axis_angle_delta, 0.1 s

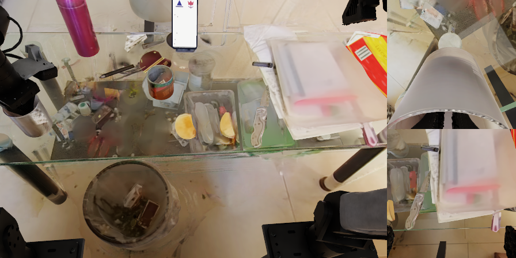R 275 -331 307, 48 -3 -88, -3 -100 1, 94. L 302 315 60, -1 0 -100, -57 -82 0, 9. Camera -82 0 558, 54 -8 -84, -8 -100 5

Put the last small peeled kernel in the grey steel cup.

right position: 0.0 0.0 0.0
left position: 0.0 -0.1 3.3; rotation: 0.00 0.02 1.00 3.9; gripper: 0.9
